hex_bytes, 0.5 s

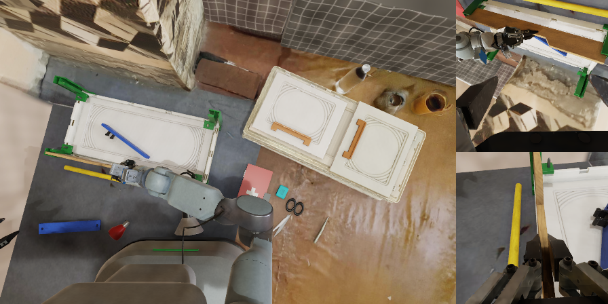R -478 1020 27, -80 57 18, 22 0 98, 9. L -668 774 -152, 53 65 54, -84 46 28, 101. Camera 1137, -2 100 9, 100 2 0

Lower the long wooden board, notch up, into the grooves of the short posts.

7347FC895800800800FFF80080080080080080000E
